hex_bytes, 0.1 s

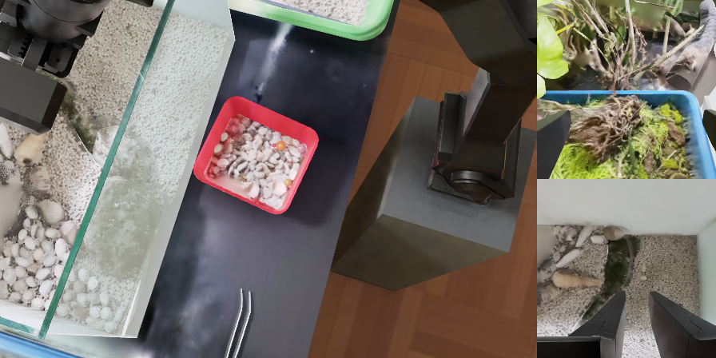R -193 567 251, -42 89 15, 31 -1 95, 15. L -264 463 -158, -75 61 25, 31 -1 95, 86. Camera 762, 0 98 21, 100 0 0

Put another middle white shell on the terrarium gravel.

7FC7FB816800800800D43800800800800800800000
